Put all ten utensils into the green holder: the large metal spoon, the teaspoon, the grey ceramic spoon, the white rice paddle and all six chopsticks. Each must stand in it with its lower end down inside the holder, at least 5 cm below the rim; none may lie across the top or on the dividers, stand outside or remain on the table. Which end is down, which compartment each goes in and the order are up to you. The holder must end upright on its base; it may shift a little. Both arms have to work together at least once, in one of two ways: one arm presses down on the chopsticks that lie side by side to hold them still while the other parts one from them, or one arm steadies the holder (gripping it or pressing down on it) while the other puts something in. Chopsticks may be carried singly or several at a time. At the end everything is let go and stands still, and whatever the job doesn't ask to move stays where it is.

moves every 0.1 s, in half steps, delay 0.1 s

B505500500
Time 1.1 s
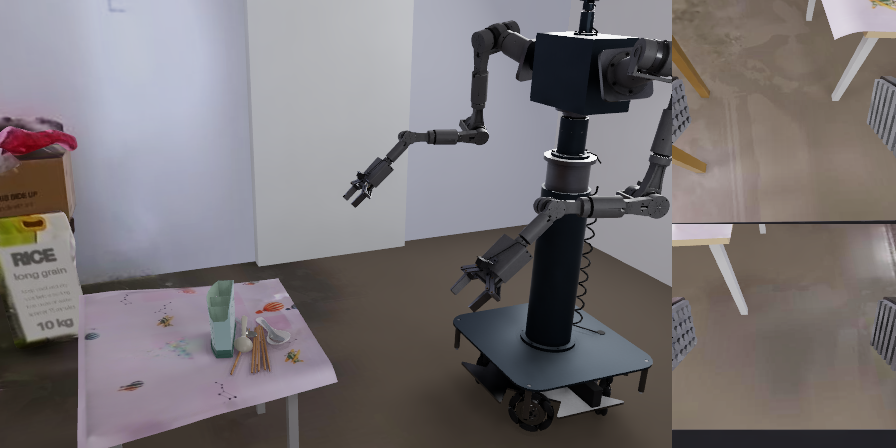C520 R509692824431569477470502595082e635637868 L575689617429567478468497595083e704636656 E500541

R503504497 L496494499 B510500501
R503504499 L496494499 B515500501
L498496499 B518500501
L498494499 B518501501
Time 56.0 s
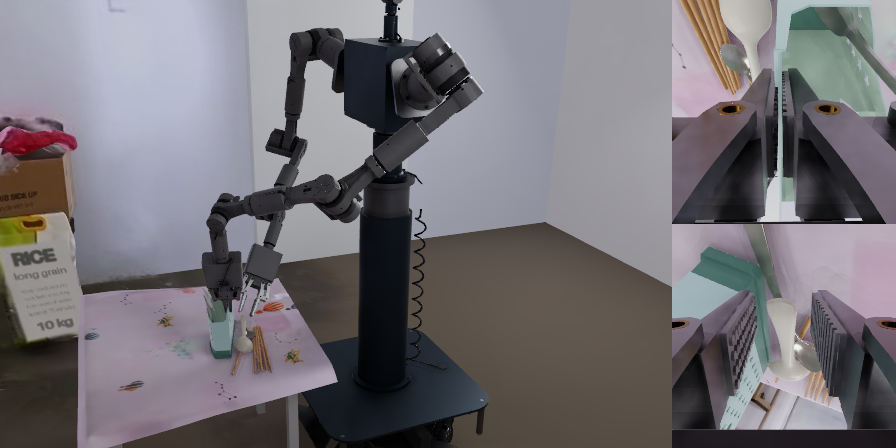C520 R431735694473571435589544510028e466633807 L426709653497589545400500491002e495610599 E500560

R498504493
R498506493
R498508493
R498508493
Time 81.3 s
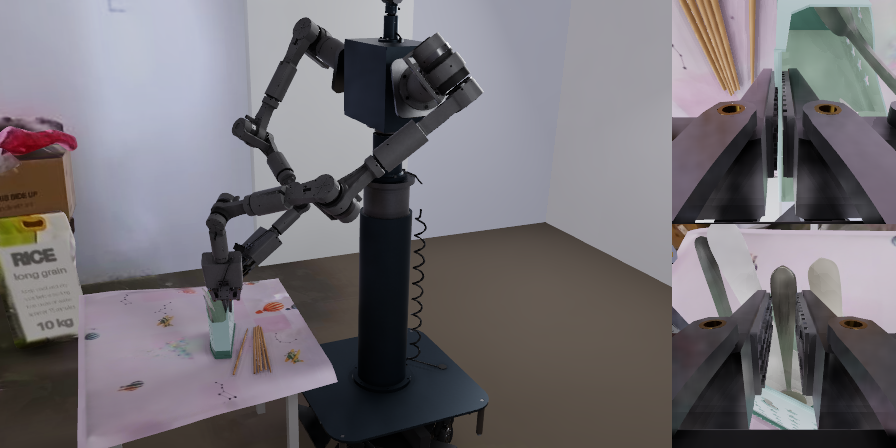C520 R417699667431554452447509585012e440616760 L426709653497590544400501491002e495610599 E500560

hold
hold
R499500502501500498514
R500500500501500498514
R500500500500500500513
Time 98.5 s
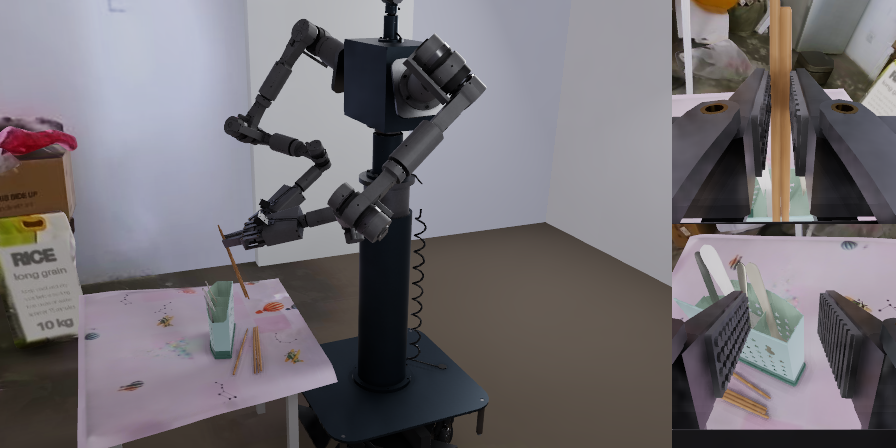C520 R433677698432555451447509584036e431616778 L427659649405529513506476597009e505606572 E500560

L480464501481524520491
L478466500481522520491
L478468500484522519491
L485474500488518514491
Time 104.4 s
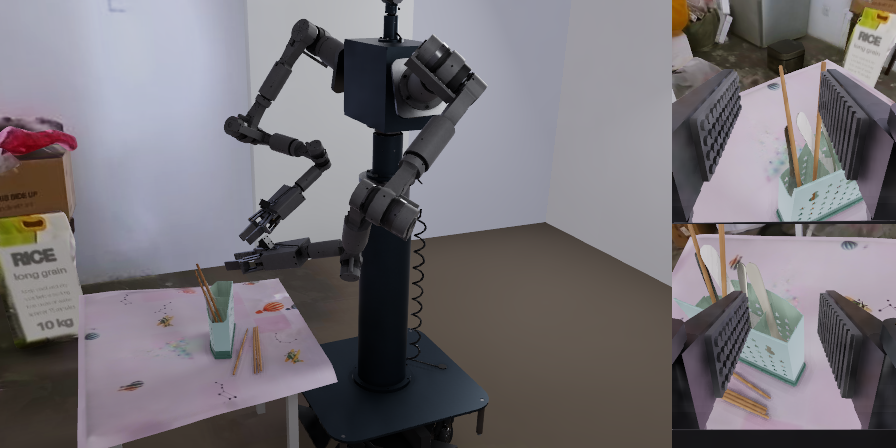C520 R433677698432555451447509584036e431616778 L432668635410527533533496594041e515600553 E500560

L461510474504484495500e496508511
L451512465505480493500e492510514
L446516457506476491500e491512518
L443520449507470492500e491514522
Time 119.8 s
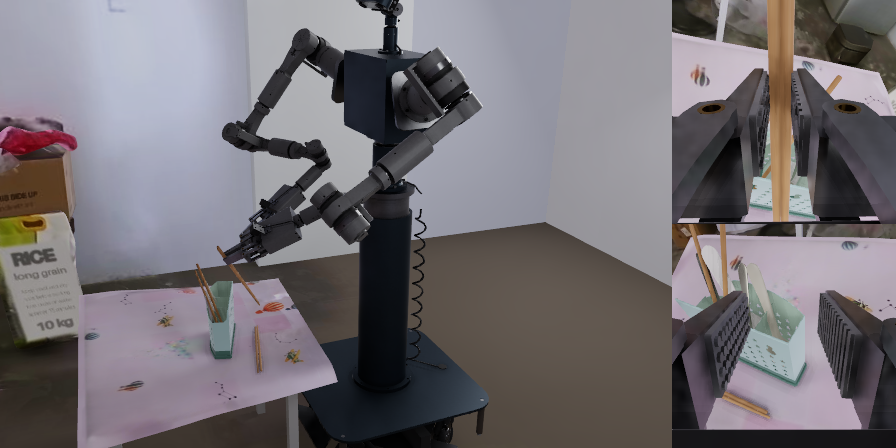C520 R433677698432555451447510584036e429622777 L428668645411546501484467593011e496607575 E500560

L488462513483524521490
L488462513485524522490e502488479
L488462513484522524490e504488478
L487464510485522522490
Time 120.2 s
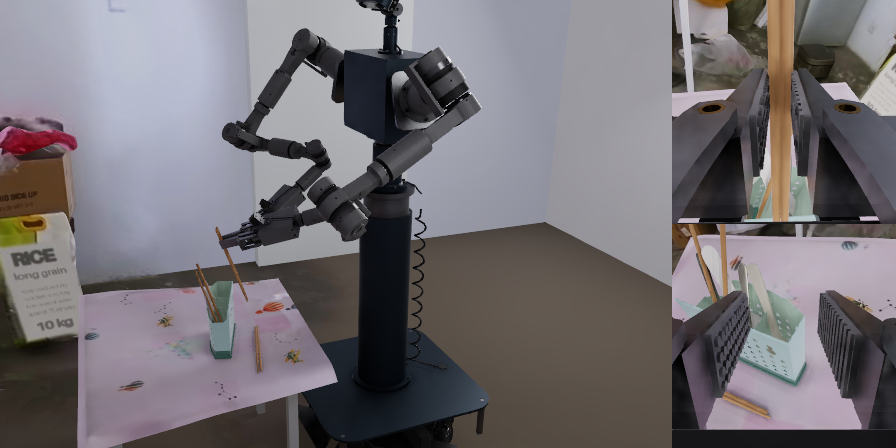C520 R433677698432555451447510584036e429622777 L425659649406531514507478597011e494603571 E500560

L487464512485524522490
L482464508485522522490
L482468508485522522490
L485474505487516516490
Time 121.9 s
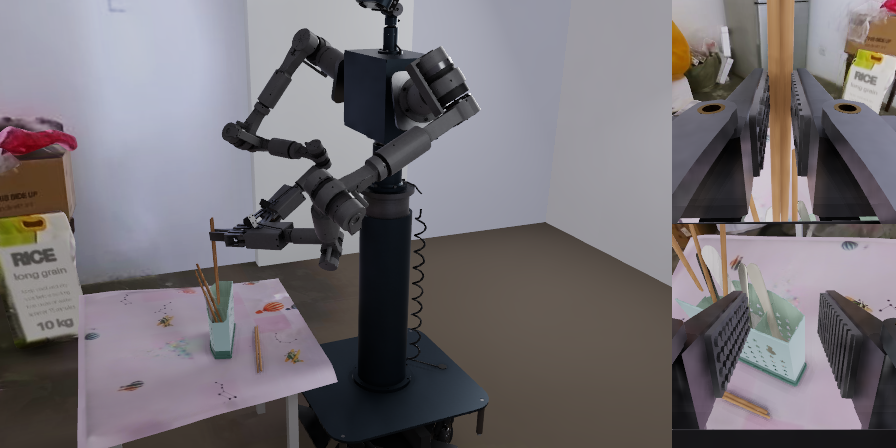C520 R433677698432555451447510584036e429622777 L419657651406512533533499594011e493600568 E500560

L502544501
L502562501
L502544501
L503542503
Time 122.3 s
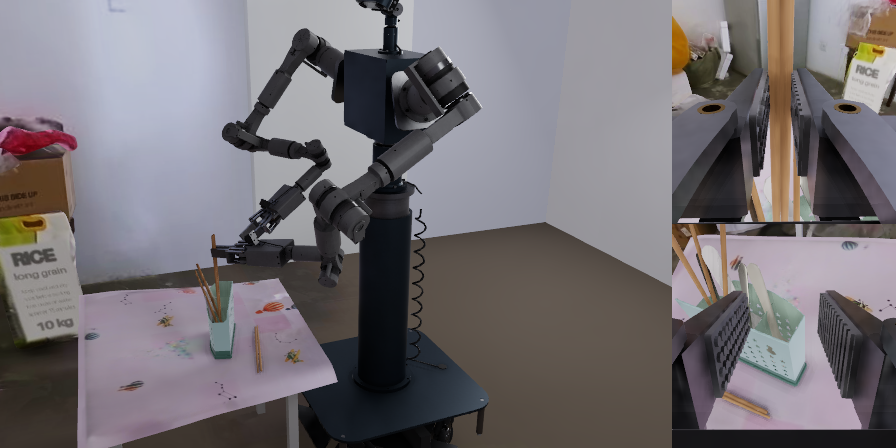C520 R433677698432555451447510584036e429622777 L420668651407512533534499594011e496606573 E500560

L502552501501500498490
L504546501e524532510
L492536503498500495490e516520502
L487530501497498490490
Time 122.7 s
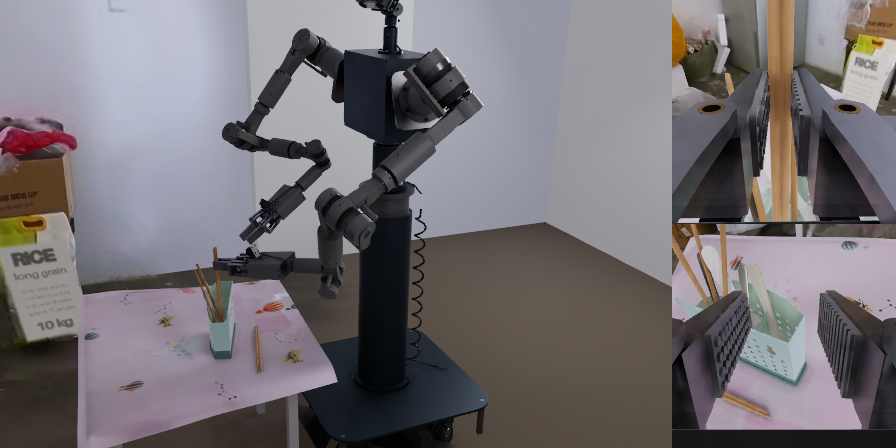C520 R433677698432555451447510584036e429622777 L420678652407514534534499594011e498611576 E500560

L486522503499500493490
L488518504500500494490
L491514501
L490508503498500495490e507504492
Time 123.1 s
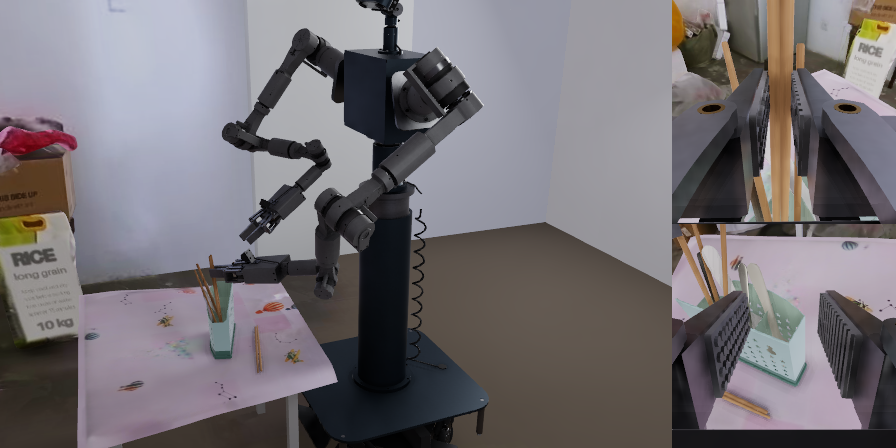C520 R433677698432555451447510584036e429622777 L417682652408519533533498594011e498611577 E500560

L490506503499500493490e508502486
L489502500500500496490
L489504500498500495490
L489504500499500493490
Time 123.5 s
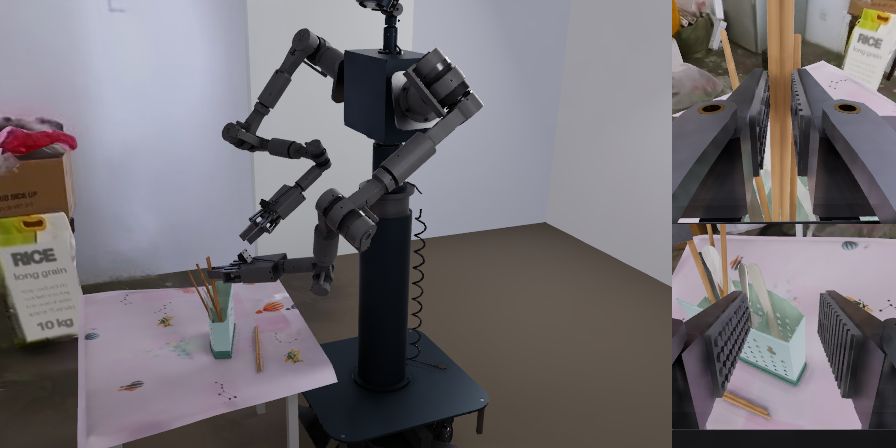C520 R433677698432555451447510584036e429622777 L415684653409524533534497594011e499611576 E500560

L490502503
L496500500e509506495
Le511508494
hold
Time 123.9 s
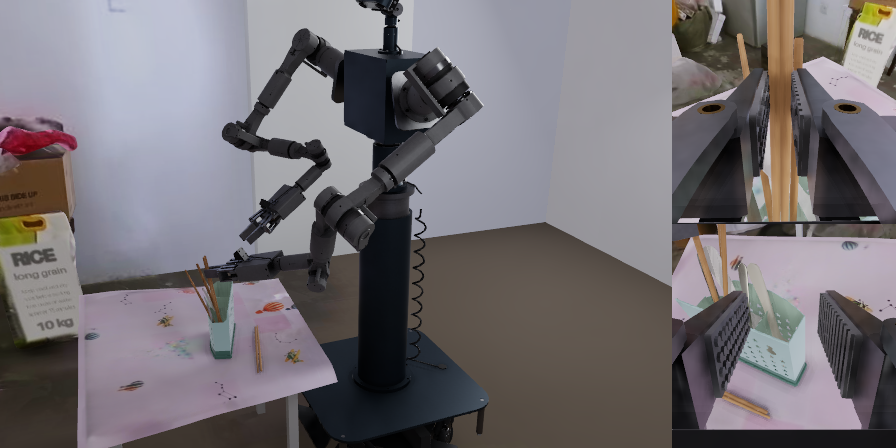C520 R433677698432555451447510584036e429622777 L414683654409526534534497594011e498610575 E500560

hold
hold
L500502500500500500514
L500502500500500500514
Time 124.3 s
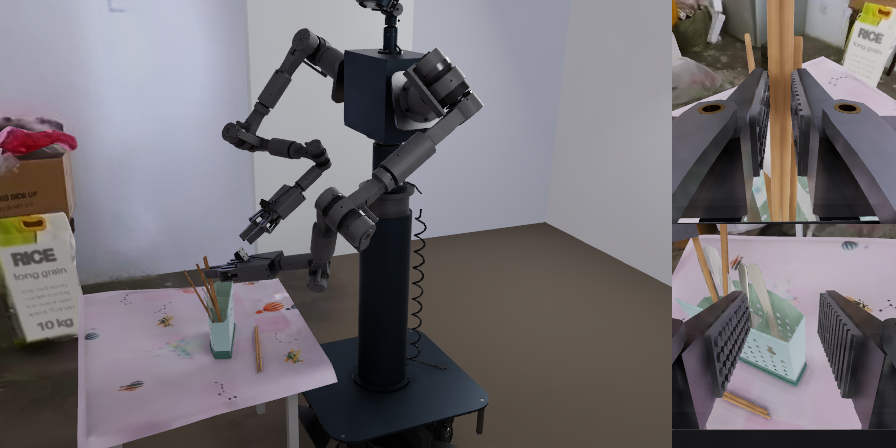C520 R433677698432555451447510584036e429622777 L414684654409526534534496594011e498610575 E500560

L498502499500500500512
L500502500500500500505
hold
hold
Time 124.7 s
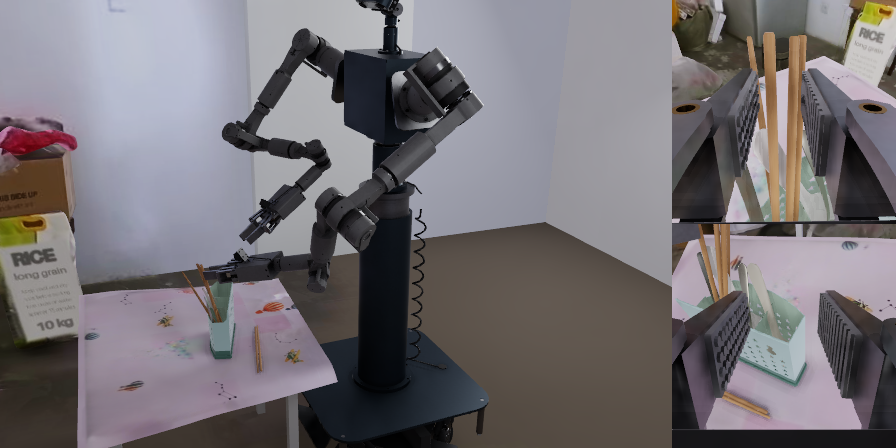C520 R433677698432555451447510584036e429622777 L414684653409526533534497594022e498610575 E500560

hold
L516490493
L533478487
L545464468501500498509
L555456455501500498509
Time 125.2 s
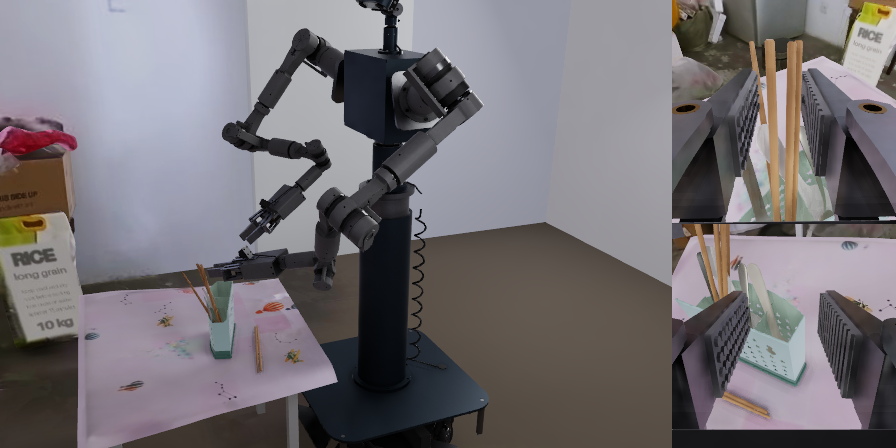C520 R433677698432555451447510584036e429622777 L419680651410526534534497594023e500609570 E500560

L552456445500498500516
L550458445500498500511
L537468457500500500512
L525478469498500499507
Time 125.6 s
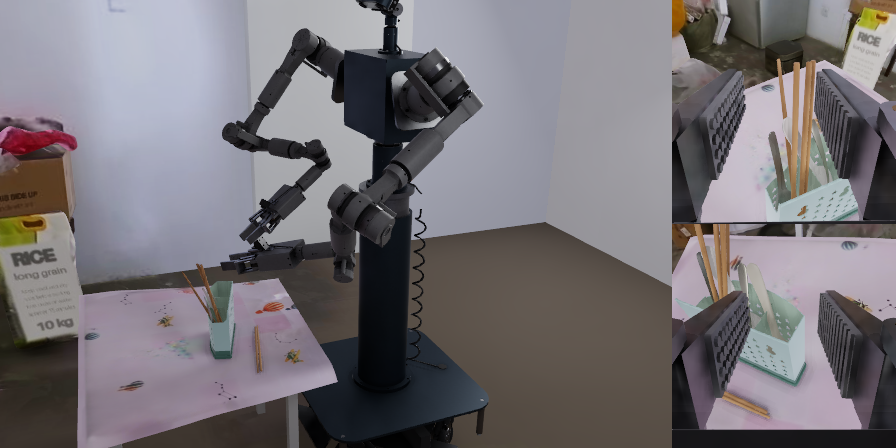C520 R433677698432555451447510584036e429622777 L429670641409526533534496594037e505603557 E500560

L513490484498500499505
L504500495
hold
hold
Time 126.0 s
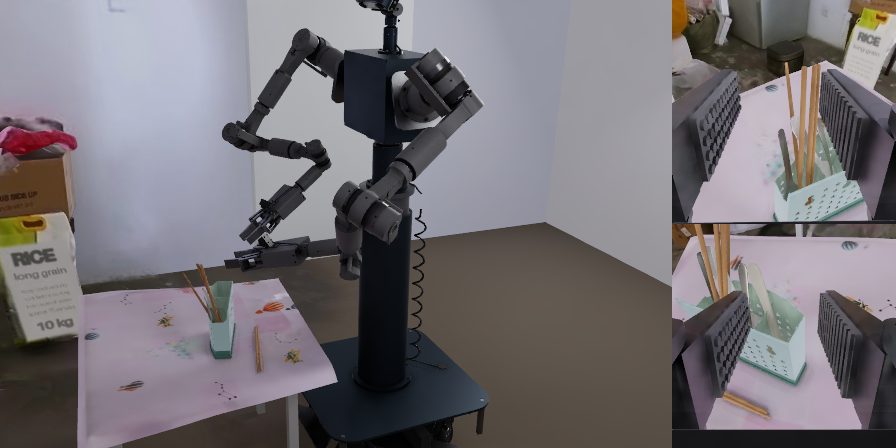C520 R433677698432555451447510584036e429622777 L432668638410527533534497594041e508601553 E500560

L496502499500498500500e499504502
L486506492503494499500e500506504
L473510481503488497500e498508506
L461512474504482495500e496508511
L451516467505478493500e495512513
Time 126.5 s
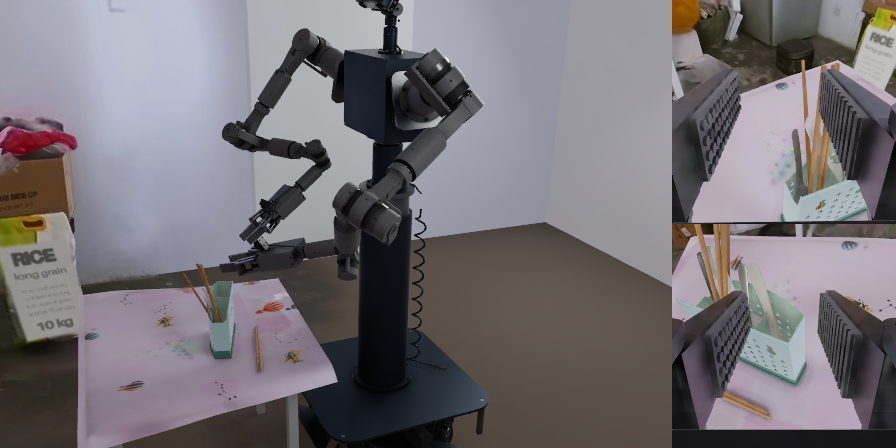C520 R433677698432555451447510584036e429622777 L428670635408528527527495596041e507602555 E500560

L445518459508474490500e496514516
L445524450511468489500e494516519
L443530443512464487500e495520524
L449536443515462484500e496520526
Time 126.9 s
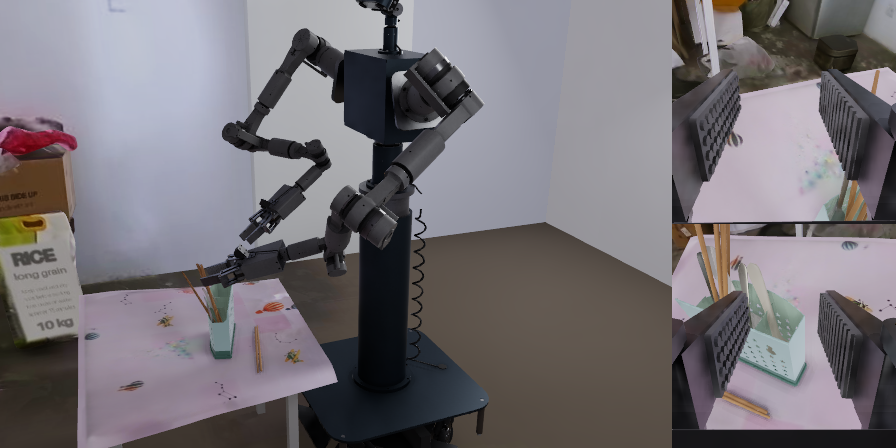C520 R433677698432555451447510584036e429622777 L416675624406534508504487599041e506605559 E500560

L456540437518458481500e495522528
L468548440521456480500e494522530
L480556442523454479500e496524533
L496566451529452475500e497524533
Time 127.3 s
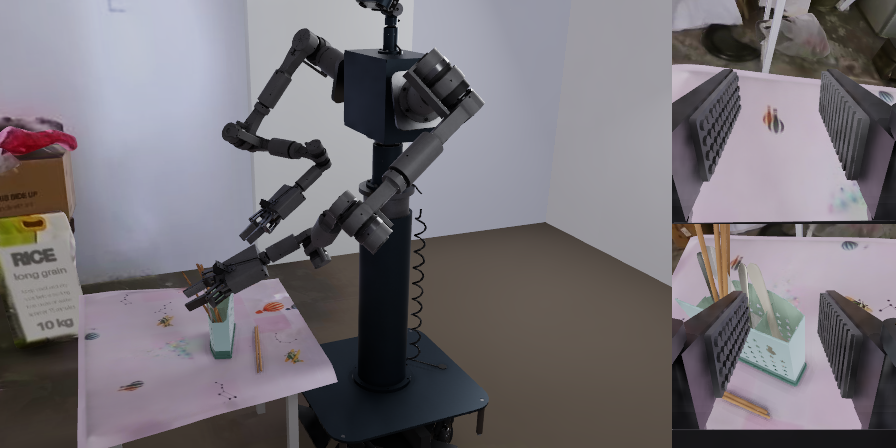C520 R433677698432555451447510584036e429622777 L408685610414549484469476592041e505609565 E500560

L512572460532452474500e498524532
L526576474533454472500e499524534
L539580488533454470500e499524534
L552580506535454471500e500524537
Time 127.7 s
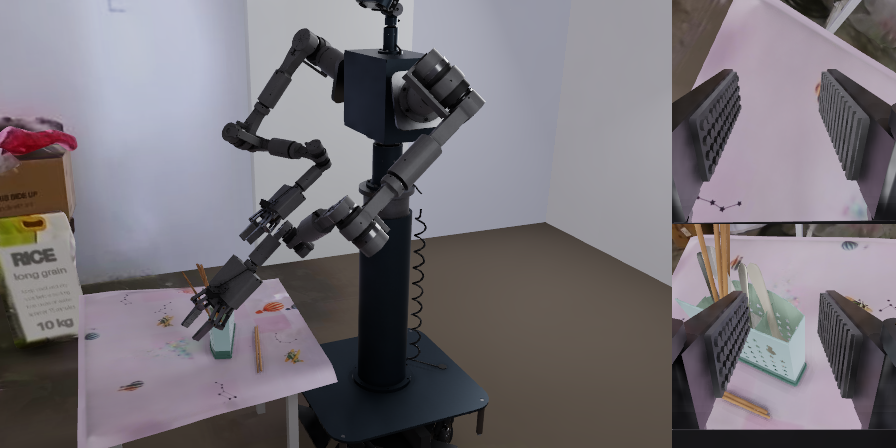C520 R433677698432555451447510584036e429622777 L413702601436571470432467566041e505614572 E500560

L561578525538454470500e501522535
L566572539538458470500e502520533
L569562553538460470500e503520531
L569554564537462472500e503518529
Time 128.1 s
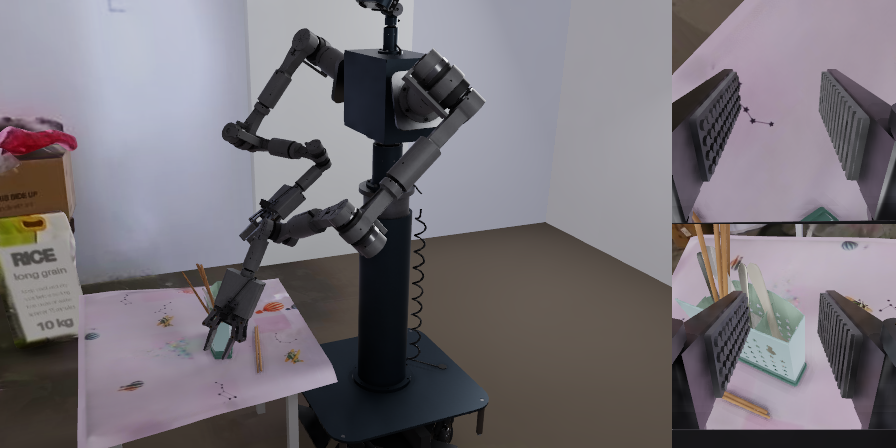C520 R433677698432555451447510584036e429622777 L427718608466591476408473529041e505619579 E500560

L563544573534466475500e504516527
L560536571531470476500e505516526
L552526570530474478500e504514521
L543518565525478480500e503512519
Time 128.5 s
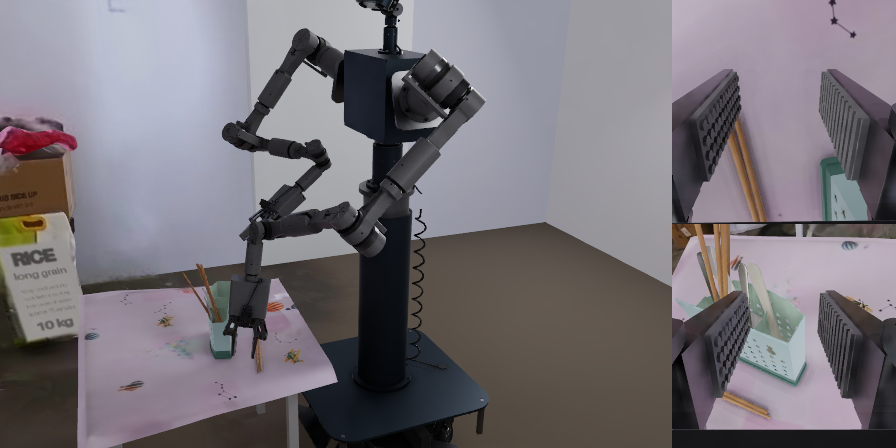C520 R433677698432555451447510584036e429622777 L441727623489599496401489500041e506622585 E500560

L534510555519482486500e502508516
L523506539514488491500e503506508
L513504520509494495500e502504505
L504502506e501502503
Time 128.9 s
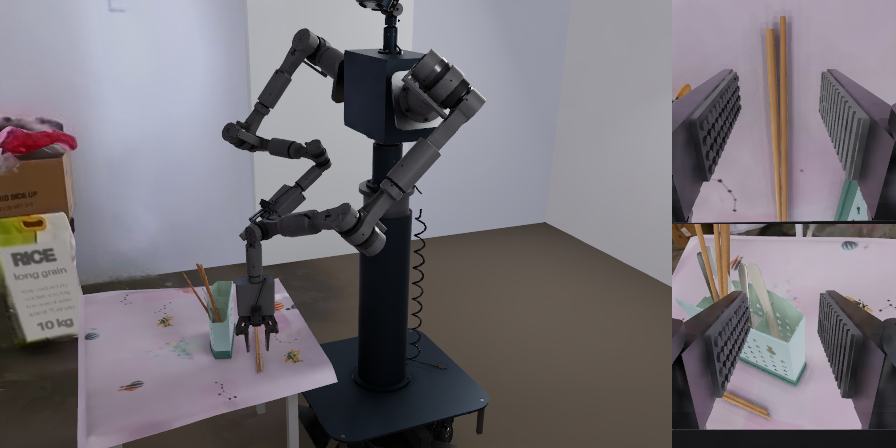C520 R433677698432555451447510584036e429622777 L448729633498600508401499487041e506623588 E500560

hold
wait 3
L499504502
L499510504
L500512504
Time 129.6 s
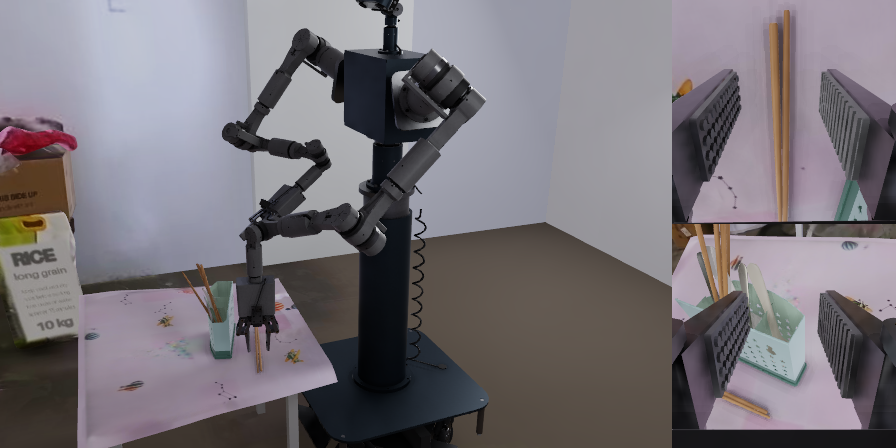C520 R433677698432555451447510584036e429622777 L448730634499600509401500486041e506624588 E500560

L501510503500500500496
L501510503
L500512504
L500512504
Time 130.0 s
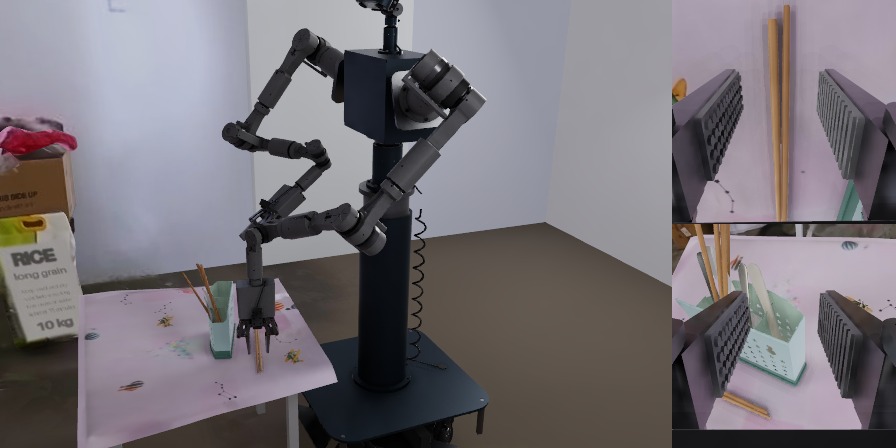C520 R433677698432555451447510584036e429622777 L448732635498600509401500486038e506624590 E500560

L500510504e490494504
L499510502e488494502
L498510499498500499494
L499512502498498499494
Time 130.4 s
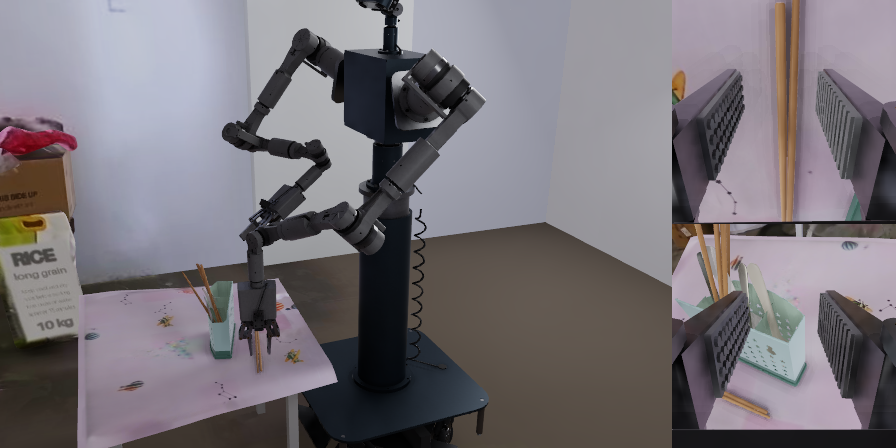C520 R433677698432555451447510584036e429622777 L448734636499600510401500486037e505624592 E500560

L499510504500500500495
L500510504
L501512503
L499512502
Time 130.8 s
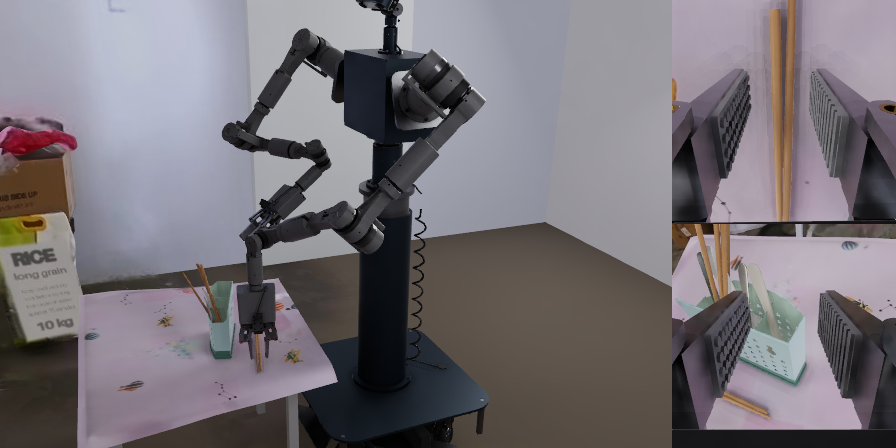C520 R433677698432555451447510584036e429622777 L448736637499600509401500486031e505624593 E500560

L499510504500498500496
L500510504e490494503
L501512503e490494503
L499510497
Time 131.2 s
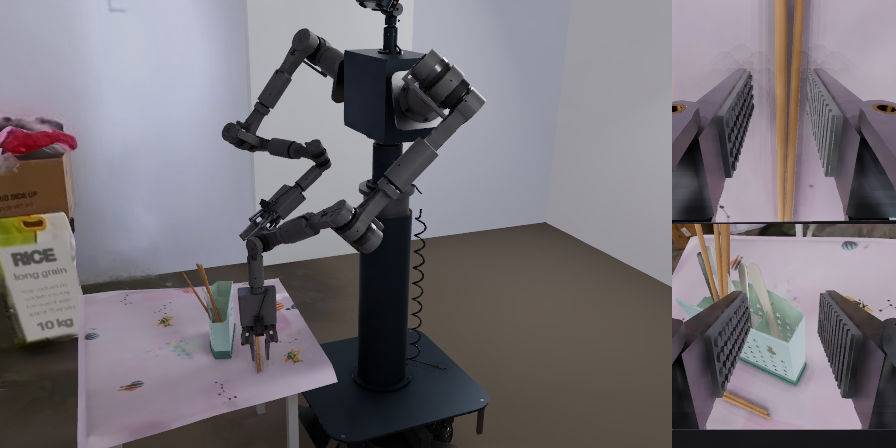C520 R433677698432555451447510584036e429622777 L449739639499600510401501485028e504624595 E500560

L498510499
L500512500
L500508500
L500506500
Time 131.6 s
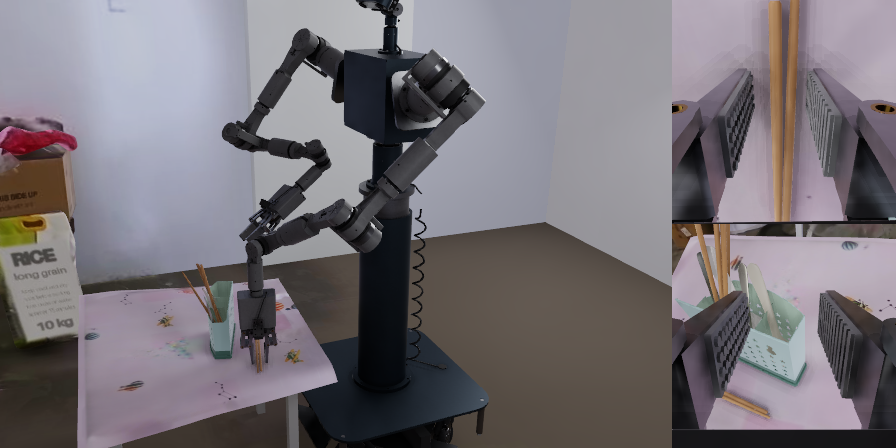C520 R433677698432555451447510584036e429622777 L448741637499600509401500485027e504624596 E500560

L500506500
L502504501e491494496
L500504500e491492496
L499504497
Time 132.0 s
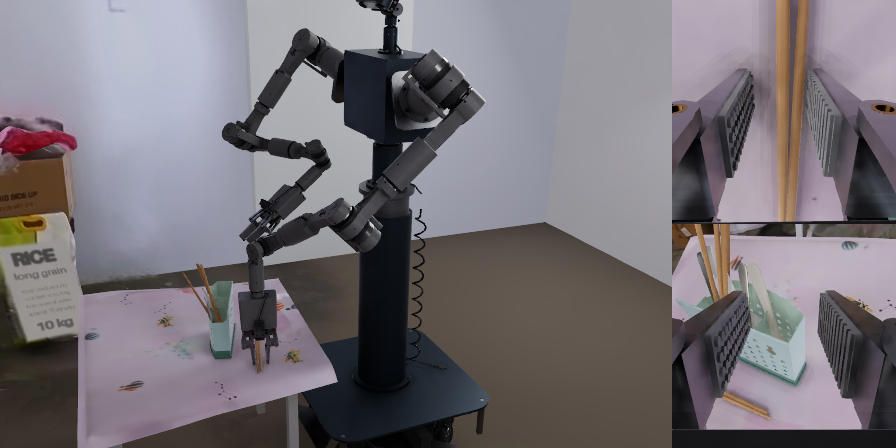C520 R433677698432555451447510584036e429622777 L449742639499600510401501485027e503623597 E500560

L499504497
L500506500
L500506500
L500500500
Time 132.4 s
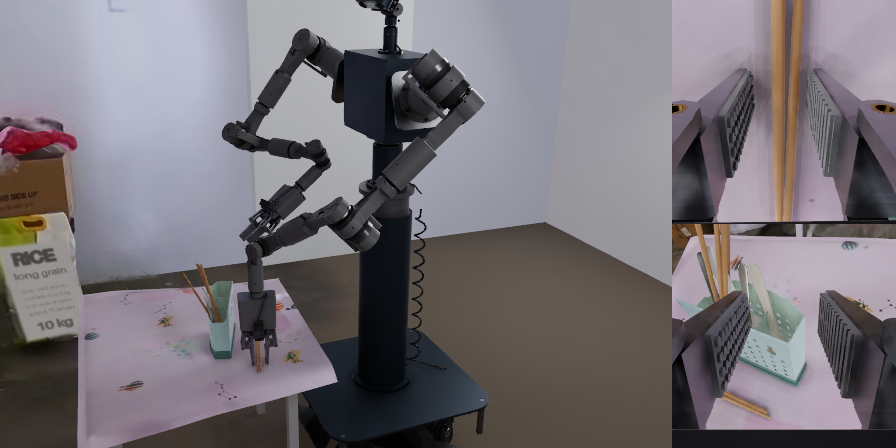C520 R433677698432555451447510584036e429622777 L448742638499600510401501484027e502623597 E500560

hold
hold
hold
L500502500500500500472
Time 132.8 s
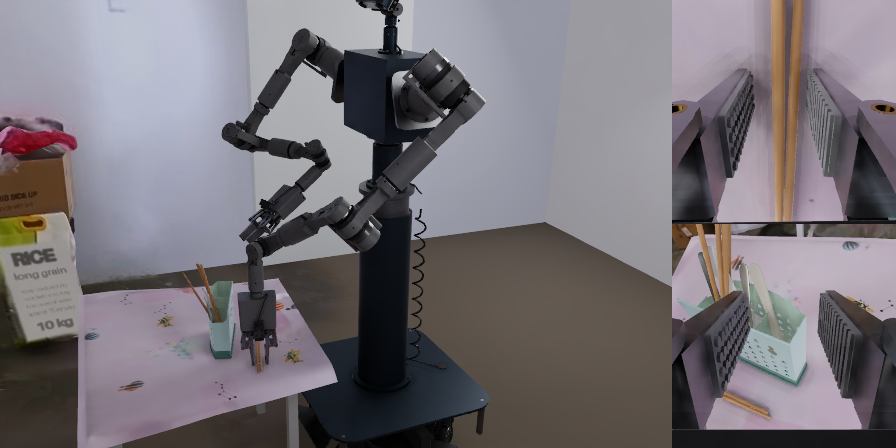C520 R433677697432555451447510584036e429622776 L448742638499600510401501484027e503623597 E500560

L500502500500500500472
L498500499500500500483
L500502500500500500491
L500498500500500500491
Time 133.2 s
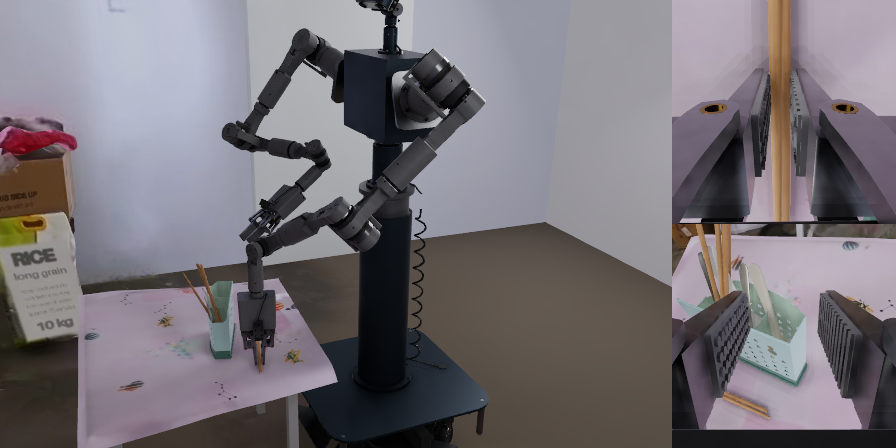C520 R433677698432555451447510584036e429622777 L448742638499600509401500484010e503623597 E500560

L500500500500500500491
hold
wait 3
L493476501
L487452506499502502491
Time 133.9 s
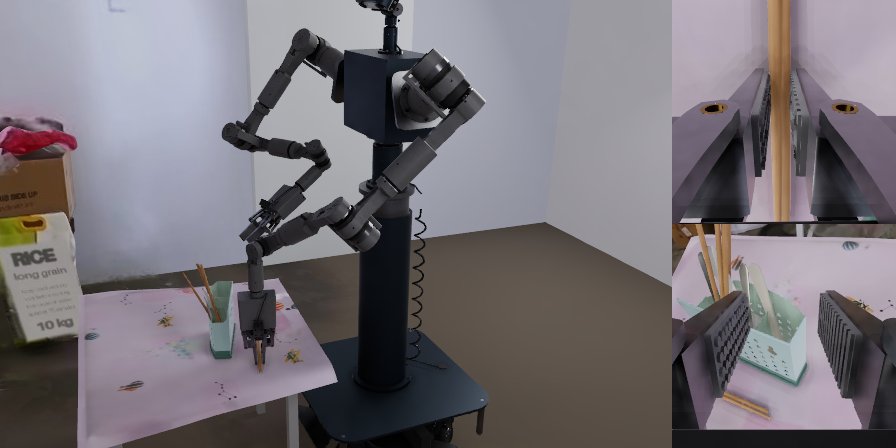C520 R433677698432555451447510584036e429622777 L448741638499600509401501484010e502622596 E500560

L479432509491512511491
L477422510484522519491
L479428509483526521491
L483434510483526521491
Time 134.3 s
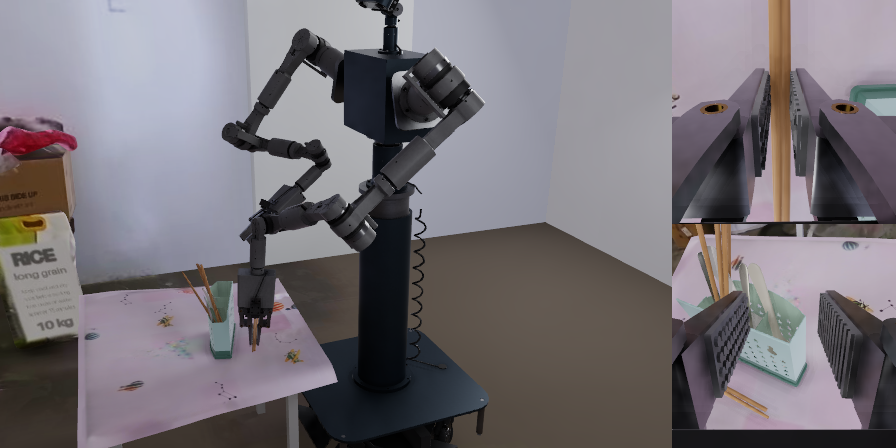C520 R433677698432555451447510584036e429622777 L444726640490599502401490496010e500619590 E500560

L485440509483526521491
L485444509483526521491e516514498
L488448508483524521491e525524503
L492450514485524520491
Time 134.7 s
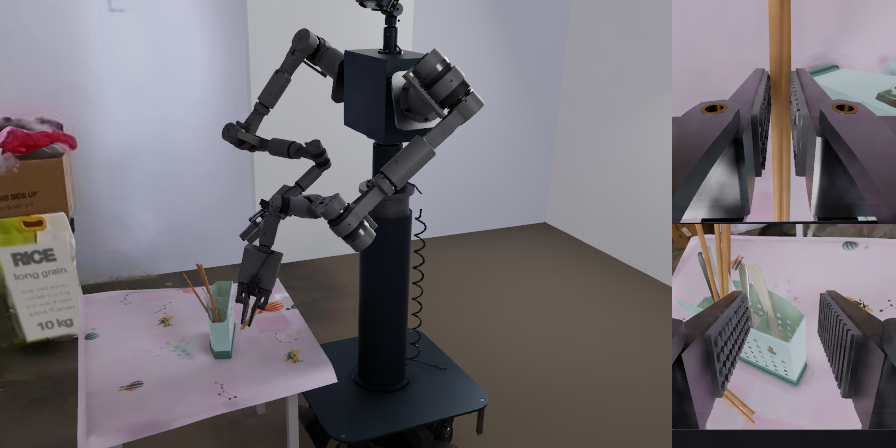C520 R433677698432555451447510584036e429622777 L440712640472596491405474518010e500618587 E500560

L492450514485526522491
L490452509483524521491e516514502
L490452509483524521491e520520504
L493454512483524521491
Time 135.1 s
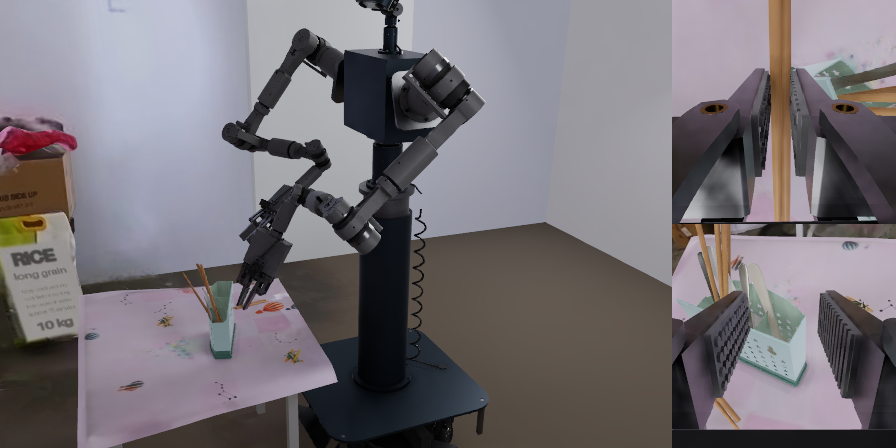C520 R433677698432555451447510584036e429622777 L437701642455588486416463539010e502620587 E500560

L494456510484526519491
L492456510484526519491
L491456507483524521491e509506495
L491458507483524521491e509506493
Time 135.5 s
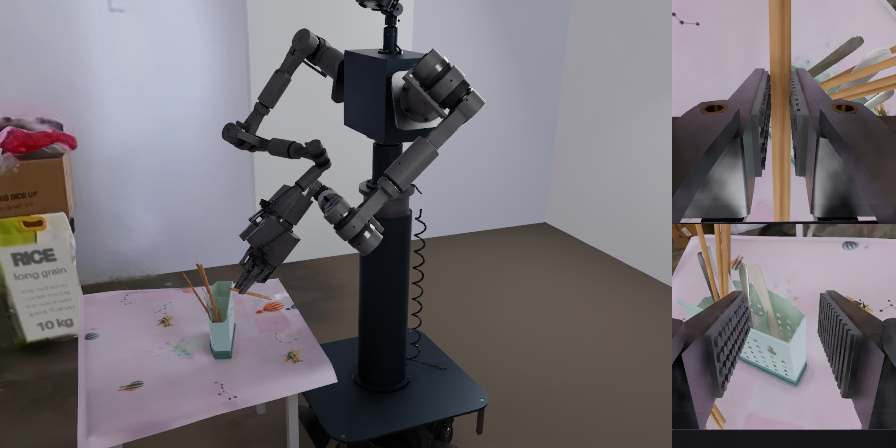C520 R433677698432555451447510584036e429622777 L435691645439578485432457559010e503620586 E500560

L493460508483524521491
L493458508481526520491
L491458507481526520491
L489458506483524521491
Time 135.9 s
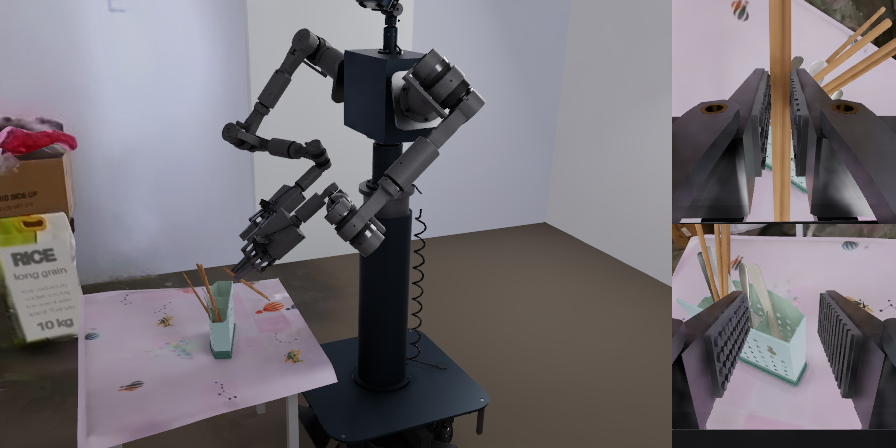C520 R433677698432555451447510584036e429622777 L433681646424564489452457577010e503619584 E500560

L491460507483524521491
L489460506480524522491
L489462506480526522491
L489462506481526520491
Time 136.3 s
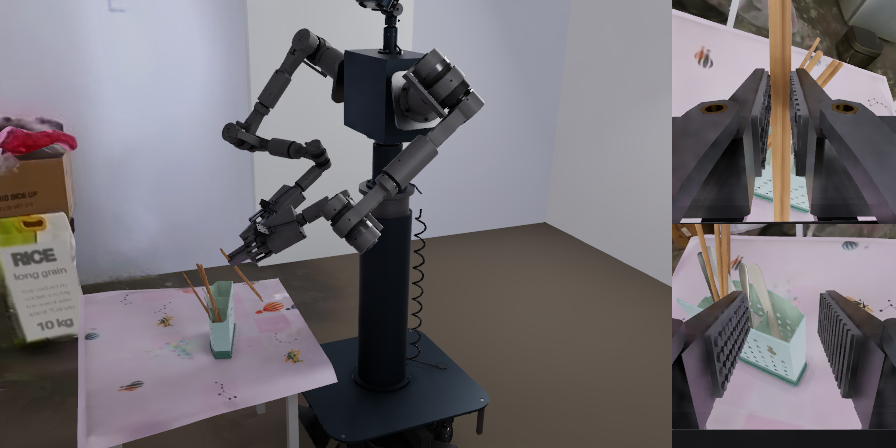C520 R433677698432555451447510584036e429622777 L430671648413549496475462589010e501615580 E500560

L488462504481524520491
L487460506483524521491
L487462506483524521491e497478469
L486464503481524520491e498476467
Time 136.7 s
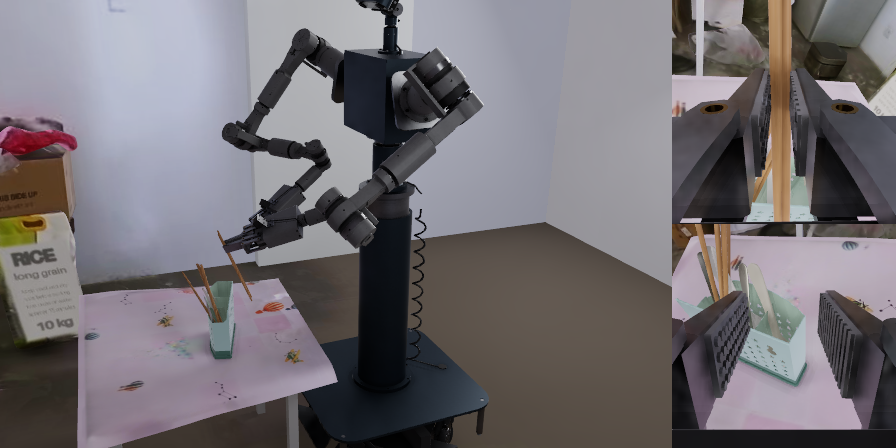C520 R433677698432555451447510584036e429622777 L427662649406534508498473596010e498610574 E500560

L485464500481524520491
L481464503482524523491
L480466503483524521491
L480468501482524519491
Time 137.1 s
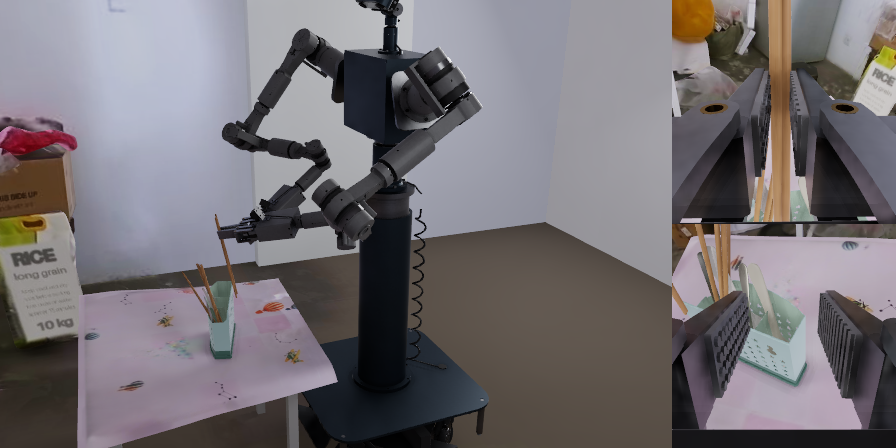C520 R433677698432555451447510584036e429622777 L424654651405521523521487597010e497603568 E500560

L484474498487516516491
L488484497490512513491
L494492500493506506491
hold
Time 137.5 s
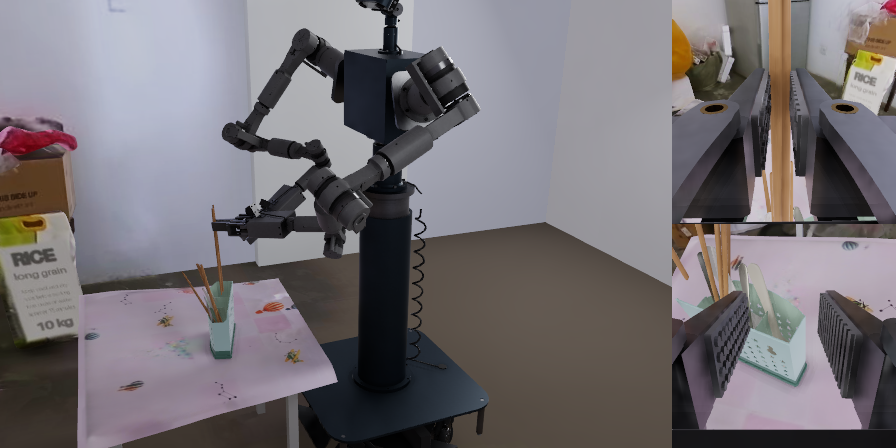C520 R433677698432555451447510584036e429622777 L421649651406513533533499594010e495597564 E500560

hold
hold
hold
L499524502
L499546502
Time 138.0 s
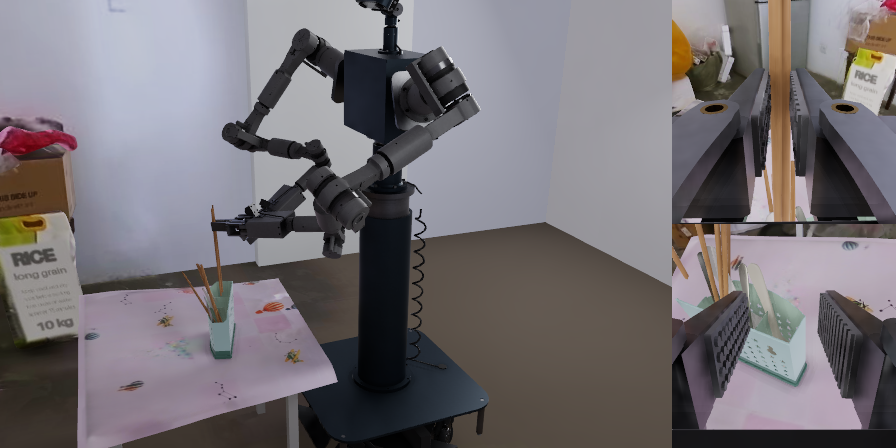C520 R433677698432555451447510584036e429622777 L420649651406513533533500594010e495597565 E500560

L503560499
L504570501
L502544501
L502542501
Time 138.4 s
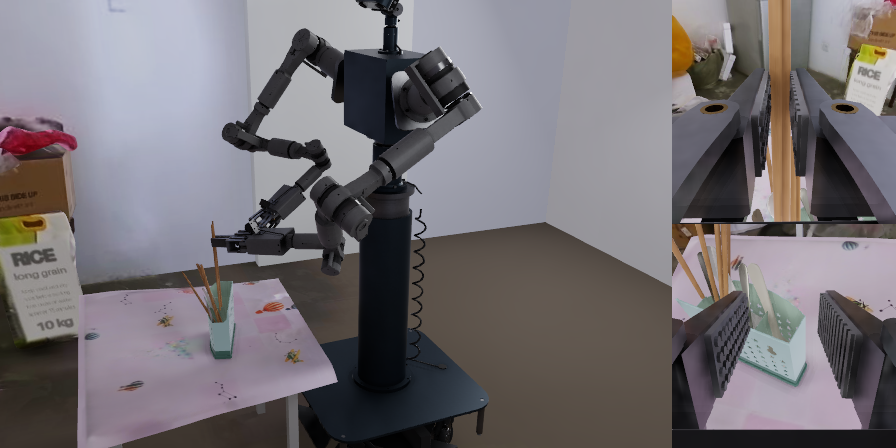C520 R433677698432555451447510584036e429622777 L420661651406513532533500595010e496603569 E500560

L502562501
L502546501
L503544503
L501552503
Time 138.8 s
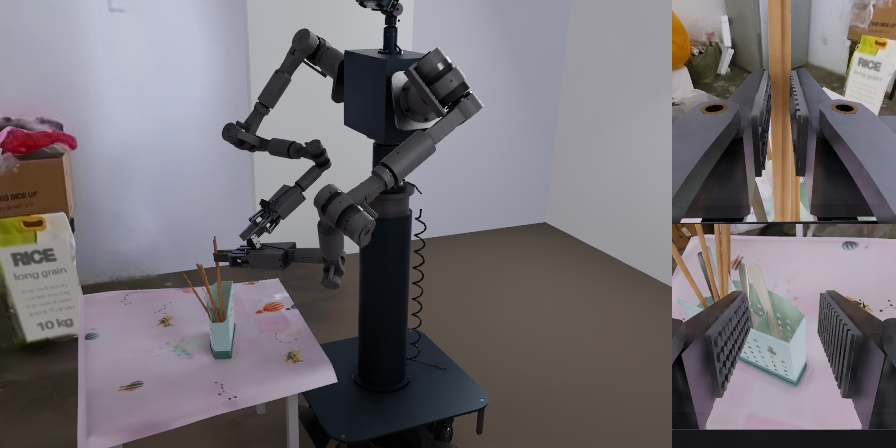C520 R433677698432555451447510584036e429622777 L420671651406513532533500594009e498608572 E500560

L504546501
L494534504499502493491
L486530503497502490491e505504498
L484522502499500493491e508508497
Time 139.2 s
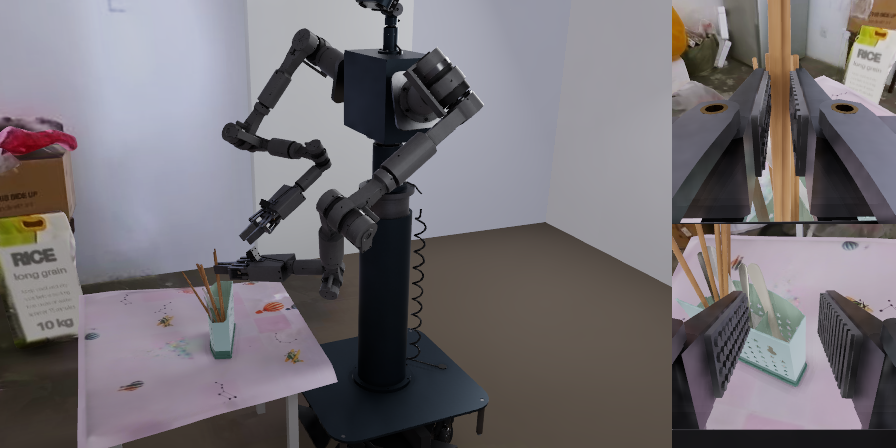C520 R433677698432555451447510584036e429622777 L420680652407516533534500594009e499612576 E500560

L487518499500498494491
L493514501
L492508503500500496491
L490506503499500493491
